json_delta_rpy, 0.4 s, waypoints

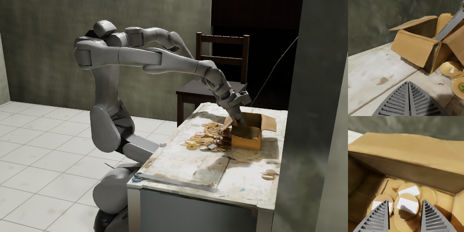R 691 157 52, 44 30 -85, 44 -90 -9, 62. L 592 405 39, 69 -55 -47, -63 -78 0, 0. Camera 959 -1667 796, -32 88 -34, 94 34 0

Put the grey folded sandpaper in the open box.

{"right": {"position": {"x": -7.3, "y": -0.6, "z": 46.9}, "rotation": {"roll": 0.1, "pitch": 0.0, "yaw": 0.0}, "grip": 0.53}, "left": {"position": {"x": 0.0, "y": -0.1, "z": 0.2}}}
